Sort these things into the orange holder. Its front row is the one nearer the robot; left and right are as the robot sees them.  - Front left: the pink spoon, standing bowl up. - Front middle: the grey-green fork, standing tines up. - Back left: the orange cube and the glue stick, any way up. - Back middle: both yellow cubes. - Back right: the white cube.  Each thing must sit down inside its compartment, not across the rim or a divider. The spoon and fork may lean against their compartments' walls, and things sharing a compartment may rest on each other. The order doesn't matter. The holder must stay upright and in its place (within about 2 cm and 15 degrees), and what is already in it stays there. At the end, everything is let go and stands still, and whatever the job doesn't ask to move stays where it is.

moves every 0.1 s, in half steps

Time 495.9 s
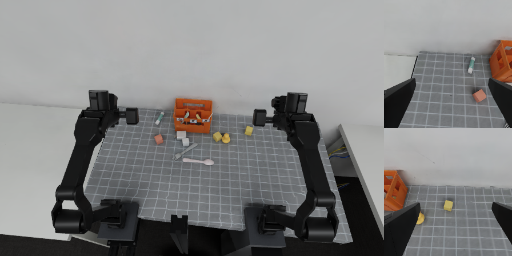C555 R582666380501566575600501498086 L429669384500565576600500500086

R474518503498496502473
R448534506494492502473
R416556510490486504487
R398566513490484504508
R389576515490484502500
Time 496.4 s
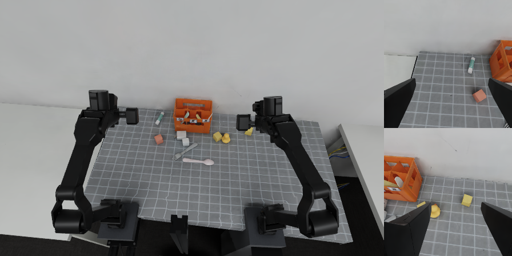C555 R564678382492570571600503508059 L429669384500565576600500500086

R389574515490486502500
R389574515490488502500
R389572515490490500500
R387574515492492498500
R387572515492492498500
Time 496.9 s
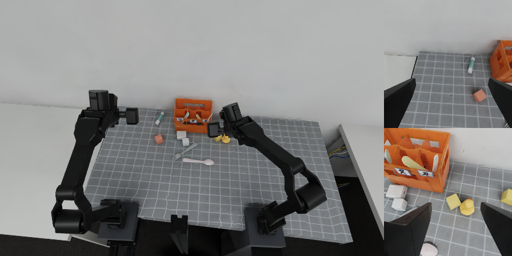C555 R536697385486576563598503517058 L429669384500565576600500500086

R389572515494494500500
R389570515494496498500
R389572515
R389570515496500498500
R397566515496500496500
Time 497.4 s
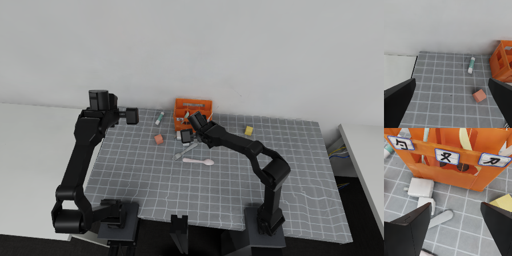C555 R508716389487579560598502520058 L429669384500565576600500500086

R400560513496502496500
R428544509
R450532506
R476512505
R492502502
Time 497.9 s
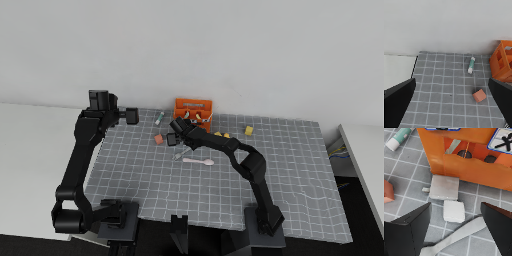C555 R495725390489580559598500519058 L429669384500565576600500500086

hold
hold
hold
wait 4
R498522502500504500500
R498546504500508500500
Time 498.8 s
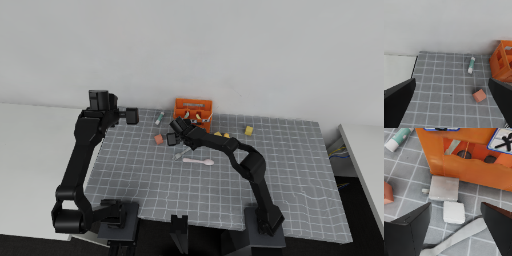C555 R495727391490580559599500517058 L429669384500565576600500500086

R498554504500506500500
R500548502500504500500
R500538502500502502488
R500534500500502500489
R500520500
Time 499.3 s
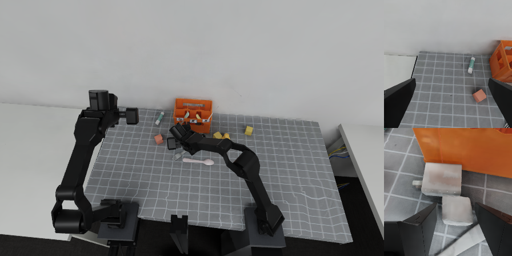C555 R495737391491580560599500514046 L429669384500565576600500500086

R500508498
R500502500
hold
hold
R500500500500500500477
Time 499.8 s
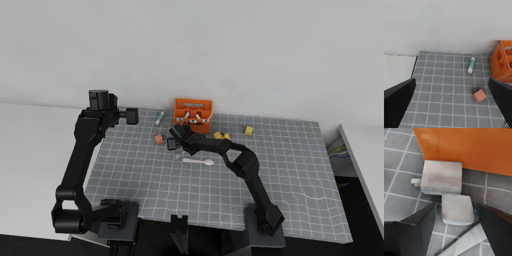C555 R495737391491580559599500514041 L429669384500565576600500500086

R500500500500500500477
R500500500500500500491
R500500500500500500494
R500500500500500500494
R500500500500500500494
R502466500500500500504
R502430500
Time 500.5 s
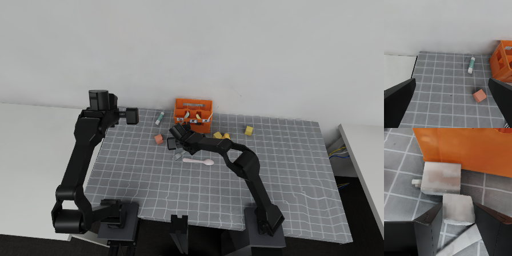C555 R495734391492580559599500514032 L429669384500565576600500500086

R506390504502498502500 L512522505494496494473
R508368508502496504500 L524544509486492491473
R515356517502496504500 L539570514479488487486
R519356521502496504500 L547582518475484485508
R538378552504502504500 L553594520473480487500
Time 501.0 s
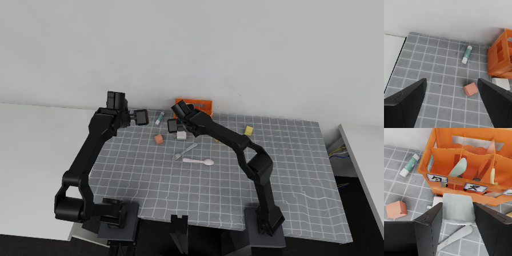C555 R498701396488579561599503516032 L438684386500576565599492510059

R554398582504506504500 L555594519473478489500
R569442609506514504500 L555596519474476493500
R576476621508516504500 L555596519476476495500
R567522615508514504500 L553592520480476499500
R561548603506510504500 L553590520480476501500
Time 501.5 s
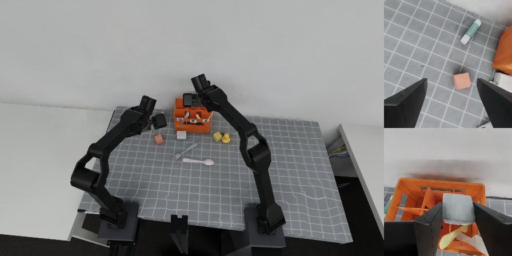C555 R515694423492575566600506505032 L451708391491588547594493532058

R537556568 L547582520484476503500
R522548541498500498500 L543574518488478503500
R505526516 L531556513492484502500
R502508504 L522538509494490504500
L510518506496494502500
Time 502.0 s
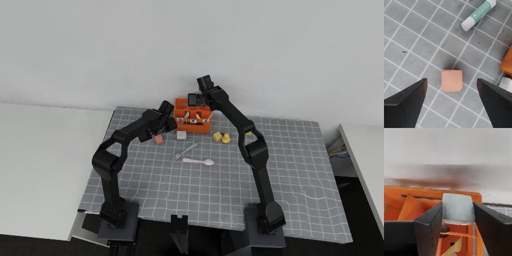C555 R519702430493575565600505505032 L459723393482591537589499546058

L504506502
hold
hold
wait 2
R500514504496508508500 L502522500
R500526508495518516500 L502544502
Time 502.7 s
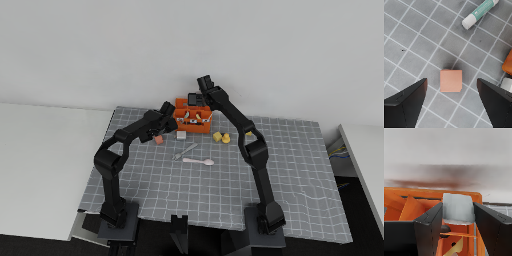C555 R519703430493576565600508501032 L459726394481591536588500547058

R500540508492514510500 L502552500502498500500
R502544504492504500500 L500548500
R500536502494500494500 L500540502500500500488
R500534500494500496500 L500534502500500502488
R500520500 L500518500
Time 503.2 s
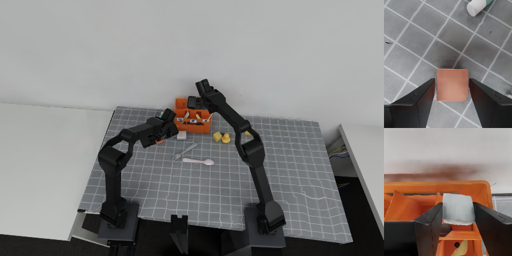C555 R519712431495579561600509497032 L460736394481591537588499547044

R502506500 L500506498500500500507
hold
hold
hold
hold
R500500500500500500514 L500500500500500500478
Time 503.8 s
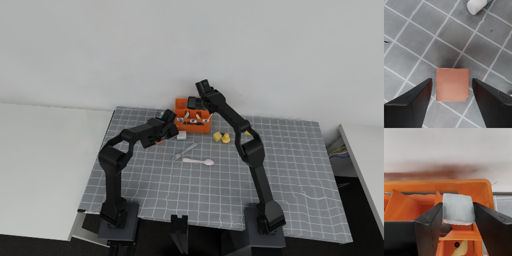C555 R519713431495579561600509497034 L460737393481591537588499547041

R500500500500500500506 L500500500500500500478
L500500500500500500490
L498502500500500500495
L500500500500500500495
L500500500500500500495
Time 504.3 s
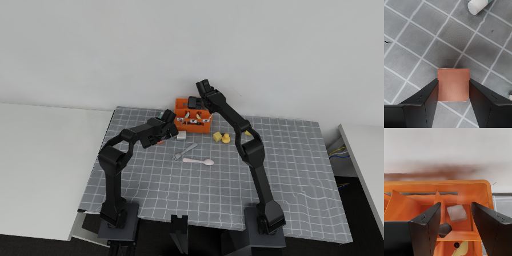C555 R519712431495579561600509496036 L459737393481591537588499547030

L500500500500500500505
hold
R500468500506500502495 L500470500
R502436498512500505495 L500440500
R518398491516500505500 L513406515504506498500
R534378488518500505500 L521394525508512498500
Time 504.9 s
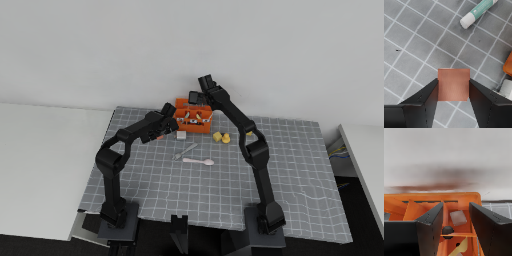C555 R521698430492574567599513497030 L461724396482591539589498545030

R569392477508504500529 L534384542514520497500
R597410467500508494529 L542388552516524497500
R622452460496514492515 L551392564518528497500
R632482458498518492500 L555396566518528497500
R638504458500520494500 L566424579522530499500
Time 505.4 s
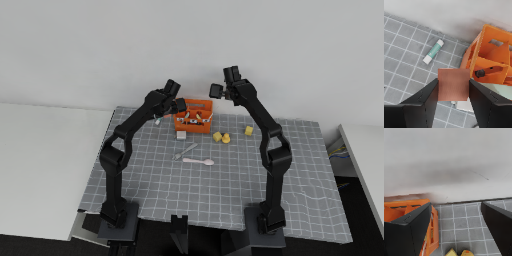C555 R548683422503573568599508486059 L473697411495584554597490524030

R640508459500522496500 L574448593526532499500
R630536464502520496500 L574492593524530501500
R619566466502518494500 L568518585522526501500
R583606478500512494500 L549530562516518501500
R555626487500506494500 L532524543510512502500
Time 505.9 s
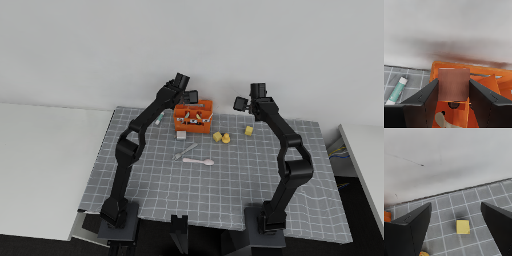C555 R577698414516573567596504472059 L489699431508573567599488500030

R532634493500502494500 L515510519504506500500
R526630495 L504502506
R518596497500500496500
R512566499
R506528502
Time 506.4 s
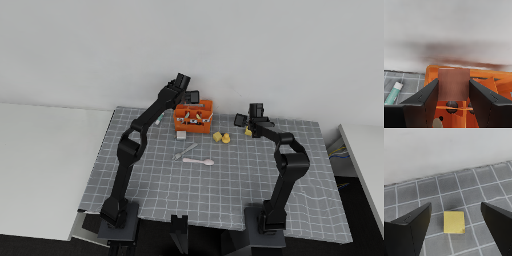C555 R582722412519572567596501472059 L490700432510573568599488498030

R502508502
hold
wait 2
R498524500 L502520504498506508500
R498546498 L504538506497510516500
R498554498 L504552504493508514500
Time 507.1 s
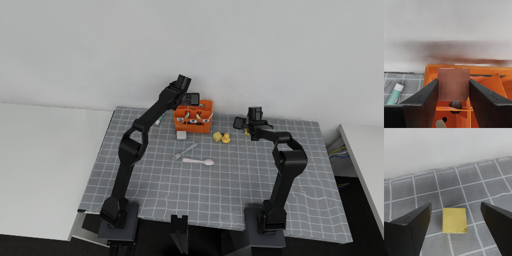C555 R582729412519572567596501472059 L490704433508574566600494494030

R500550498500502500500 L500552502490502508500
R500540500502502500488 L498544502492500504500
R500538500500500500488 L498540502494500502500
R500522500 L500522502
R500508500 L502510500
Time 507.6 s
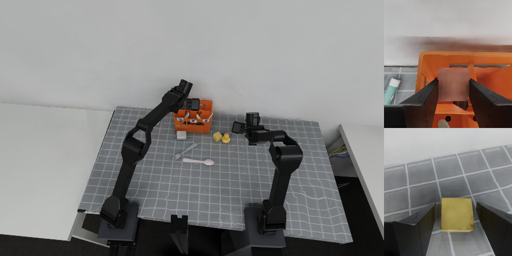C555 R582737412519572567596501471048 L490713433506578562600497494030

hold
hold
R500500500500500500478 L498500500500500500514
R500500500500500500478 L498500500500500500505
R500500500500500500492
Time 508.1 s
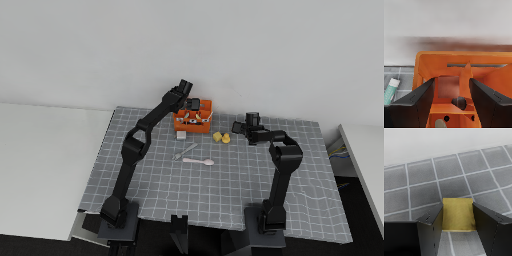C555 R582737412519572567596501471029 L490713433507578562600497493034

L500500500500500500494
L500498500500500500506
hold
R500500500500500500506
hold
R498466500 L500472500506500498494
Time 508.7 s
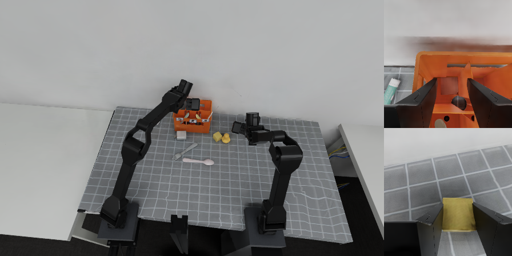C555 R582736411519572567596501471029 L490713433507578562600497493032

R496432498 L498444498510500496494
R464406508502492500500 L491412488512500491500
R431398517504484502500 L485398479510502490500
R401404525504478504500 L462406452503502488537
R387410527504476504500 L445420430497502488537
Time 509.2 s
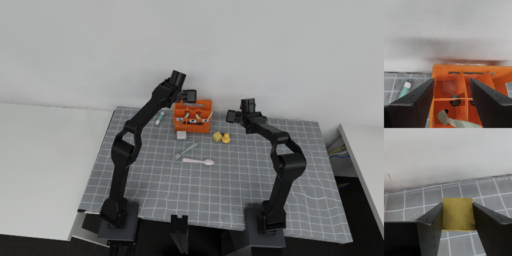C555 R567714416511570570598503482029 L485691427513573567599489493052

R381418528504476504500 L430460413496500490524
R381418530504476504500 L424488405498500490500
R377434532504476504500 L421506400498498490500
R371446534504476506500 L419504400500496490500
R363472534504476506500 L426514407500496490500
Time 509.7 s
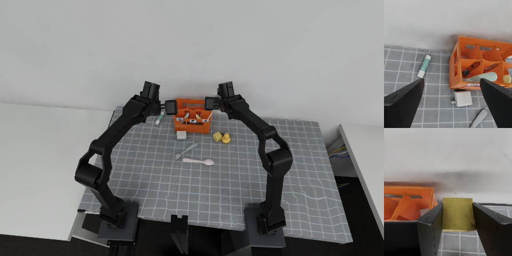C555 R535697425493568573600507504029 L466687402518573566598480495066

R362490536504478506500 L434522417500496490500
R366506536504480504500 L453528442500496492500
R375514534502482504500 L470526463
R407512526502486504500 L487514485
R437508517502492502500 L496504494
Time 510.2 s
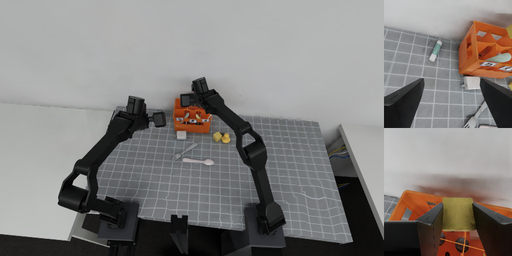C555 R506700433479565573598510519029 L457692391519572567597476498066

R472504509
R490500502
hold
hold
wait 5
R498516500496492496500
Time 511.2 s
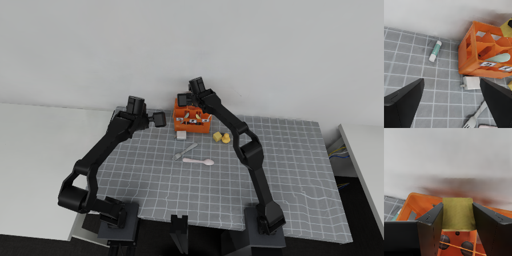C555 R503701433478565573597510520029 L457692391520572567597476498066

R496534502494484490500
R498544502491488488500
R498548500492496492500
R498542500494500496500
R500538500496500496500
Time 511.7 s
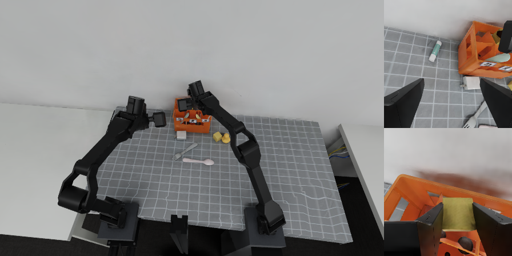C555 R503711433478571567596506526029 L457692391520572567597476498066

R500522500
R500506500
hold
hold
hold
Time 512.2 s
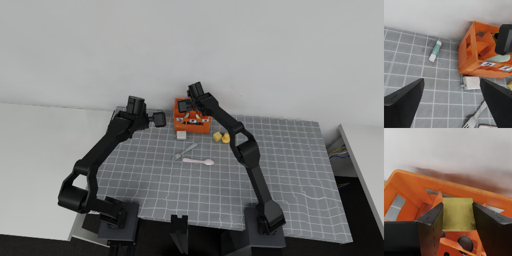C555 R503713433478572566597505526029 L457692391520572567597476498066

hold
R498500498498500500514
R500502500498500500505
hold
R500502500500500500494
hold
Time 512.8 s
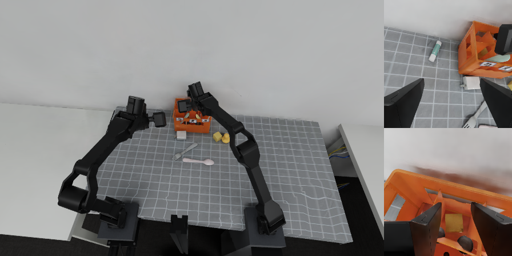C555 R503713433479572566597505526034 L457692391520572567597476498066

hold
hold
hold
hold
R500466498506500504494 L497520522504504502478
R500434498510498506494 L498540544508508506478
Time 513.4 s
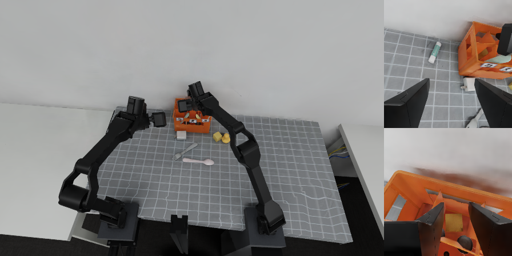C555 R503709433478571567596506526027 L457694394520570568597476495043

R509398488512494505500 L497568570515512511491
R519380479512488503500 L496582586517516513509
R548392454504484498515 L496590594519518515500
R569410433494484492515 L496588594519518517500
R590458416492490492506 L498584586519518517500
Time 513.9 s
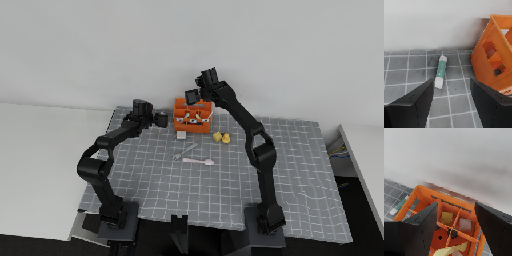C555 R514684423471568567593505536043 L456716415523563575597490479042

R600490407496494494500 L498578580517518515500
R596538411500494496500 L497554560515512511500
R588568418500492494500 L498538542510508510500
R561606441500488496500 L501518520504504504500
R538630462498486496500 L500506508
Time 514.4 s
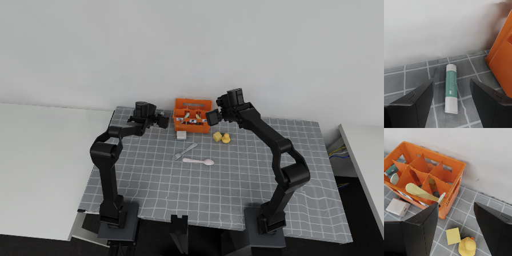C555 R535698404469570564591502542042 L456727426525558578595500469042

R521634481500484496500
R515628487502484496500
R510596492502488498500
R506568494500492500500
R502530498
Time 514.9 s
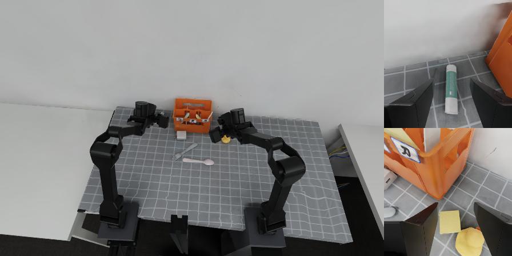C555 R538722401463571561586501551042 L455726426525558578595500470042

R500510498
hold
hold
L502524498
L502546498500502500500
L500556498
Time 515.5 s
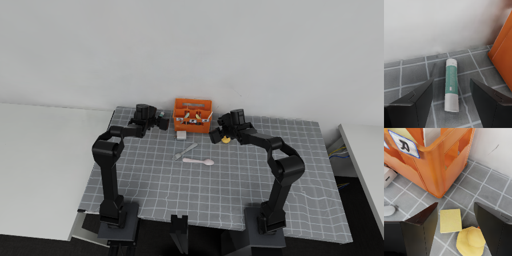C555 R538722401463571560586501552042 L456732426525558577595499469042

L500550498500504502500
L500542500500502500490
L500538500500500500490
L500522500500500500495
L498508500500500500506
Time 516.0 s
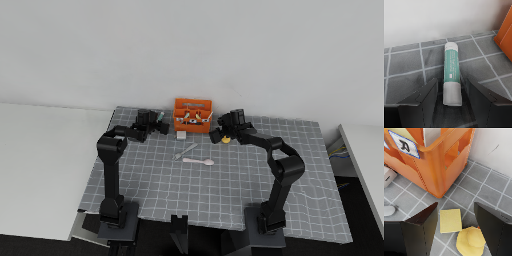C555 R538722401463571560586501552042 L456740426526558577595500468033

hold
hold
hold
hold
L500500500500500500479
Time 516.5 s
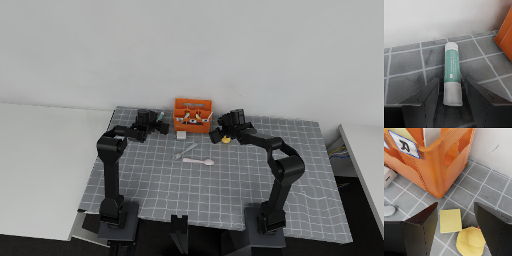C555 R538722401463571560586501552042 L456740426526558577595500468025

L500500500500500500479
L500502498500500500490
L500500500500500500494
L500500500500500500494
L500500500500500500494
L502466498500502502504
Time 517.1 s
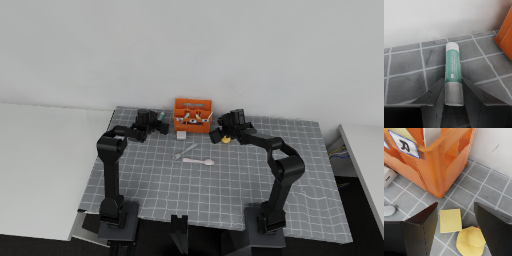C555 R538722401463571560586501552042 L456740425526558577595500468016

L500432498
L502398500507516530500
L506384500515532555500
L510386500520548579500
L510392500520554589500
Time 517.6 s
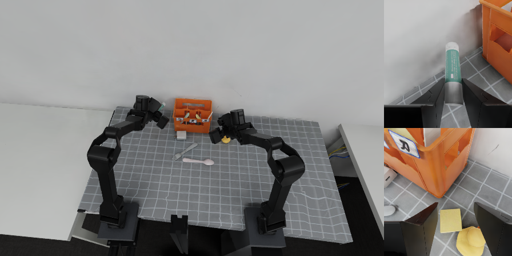C555 R538722401463571560586501552042 L457715426523561576576538447016

L510394500520556593500
L512396499518558593500
L518406501516560591500
L526414503516564591500
L542438506516566591500
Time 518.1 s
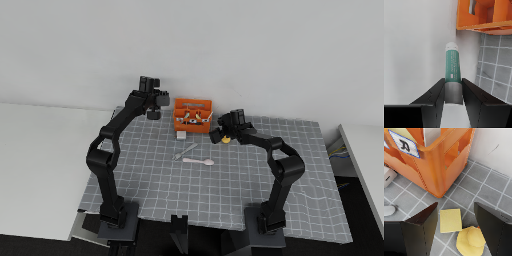C555 R538722401463571560586501552042 L462692427517564575490577436016

L554460509514570591500
L573486513514574591500
L585502516514576591500
L589512518514574585500
L587514518516570581500
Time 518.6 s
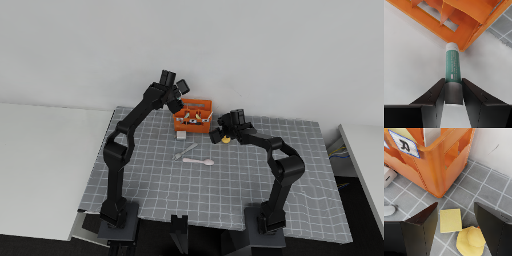C555 R538722401463571560586501552042 L482691431516568572411541481016

L565512515511552562500
L545508510508536544500
L520502505503516520500
L506500502502504506500
hold
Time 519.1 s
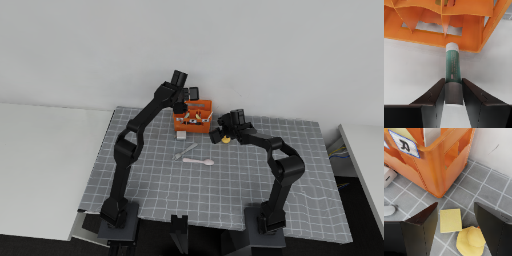C555 R538722401463571560586501552042 L490693433515569571402517504016

hold
hold
hold
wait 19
R500522500500500500464 L498522502494500504500
R500546498500502500464 L500544502490498508500
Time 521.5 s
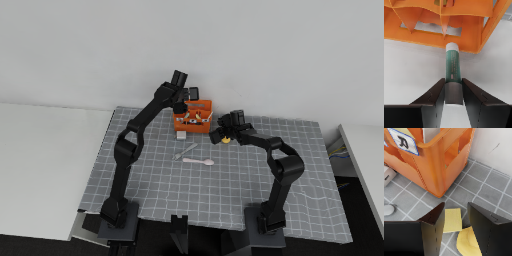C555 R538725401463571560586501552016 L490695433514570570401516504016

R500552498500500500480 L500570500484500511500
R498542500 L500586502482500511500
R498530500500500500506 L502574502486500507500
R500524500 L500556500490500504500
R500512500 L500542500
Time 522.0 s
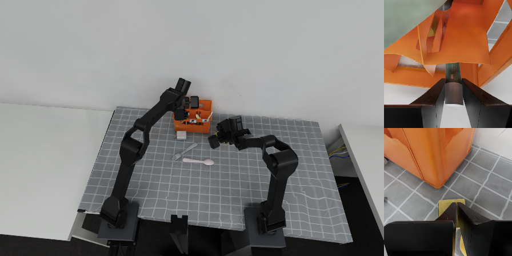C555 R537733401463570561586501552001 L489711432509578562400510502016

R500506500 L502538502
R492504490 L502524500
R483504481 L500510500
R479504475
R479504475
